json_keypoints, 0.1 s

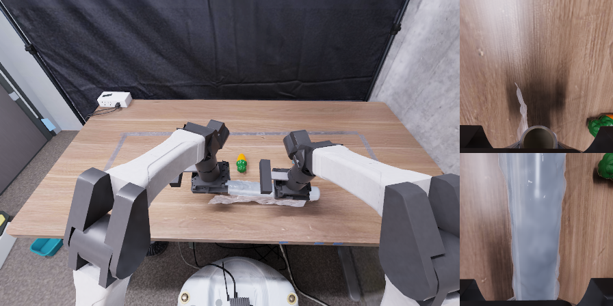R 416 -205 54, 25 11 -96, 97 -4 25, 40. L 421 10 79, 14 -8 -99, 99 -6 15, 40. Camera 38 12 641, 69 -1 -73, -2 -100 0
{"right": {"points": [385.7, -218.4, 169.7, 387.2, -204.2, 46.8, 445.4, -206.8, 62.0]}, "left": {"points": [404.2, 20.3, 197.8, 451.0, 8.6, 83.9, 391.7, 12.0, 75.0]}}

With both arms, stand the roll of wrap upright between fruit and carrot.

{"right": {"points": [367.5, -215.7, 173.2, 415.5, -197.1, 64.4, 433.0, -201.3, 73.2]}, "left": {"points": [408.9, 15.3, 227.9, 459.6, 9.3, 118.9, 441.3, 13.1, 111.9]}}
